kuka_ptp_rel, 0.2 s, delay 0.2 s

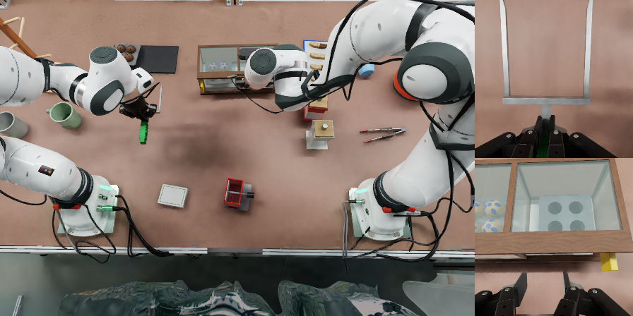R joints 36 20 13 -125 -53 153 93, 420 -74 113, 43 3 -90, 4 -100 -1, 50. L joints -20 -15 -19 -168 -10 152 -31, 275 336 101, 2 1 -100, 4 -100 -1, 12. Camera -234 -27 1034, 36 1 -93, 1 -100 -1

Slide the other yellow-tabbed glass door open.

R: PTP_REL {A1 -1.59, A2 -0.86, A3 -1.47, A4 -2.39, A5 -0.69, A6 2.28, A7 -1.56}
R: GRIP(49.6)
L: PTP_REL {A1 -0.05, A2 0.00, A3 0.03, A4 0.00, A5 0.00, A6 0.00, A7 0.00}
L: GRIP(0.0)
